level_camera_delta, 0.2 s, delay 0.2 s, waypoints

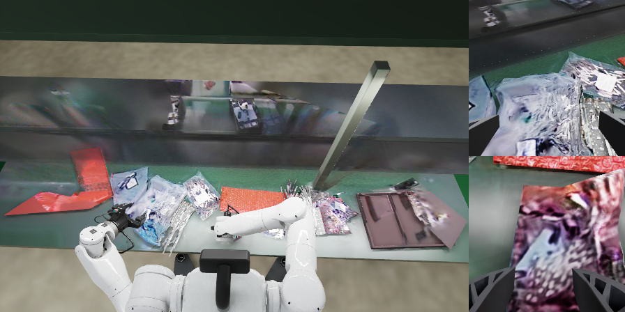R -42 1354 433, 2 95 31, 100 0 -5, 42. L -433 1146 464, 32 58 75, 91 2 -41, 90. Camera 1387, -1 84 54, 100 1 0

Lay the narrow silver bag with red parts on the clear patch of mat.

R502505479500501500496
